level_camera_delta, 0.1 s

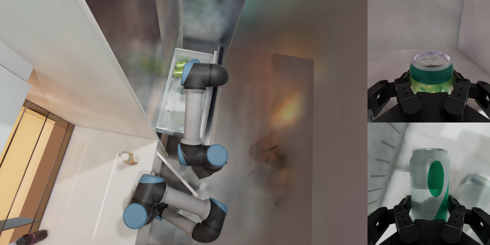R 75 1519 780, -1 100 -6, -98 -2 -21, 60. L -330 1646 7, -95 18 26, 26 0 96, 63. Camera 2083, 0 96 29, 100 0 0

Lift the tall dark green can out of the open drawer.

R500500500500500500460 L499503501500500500460
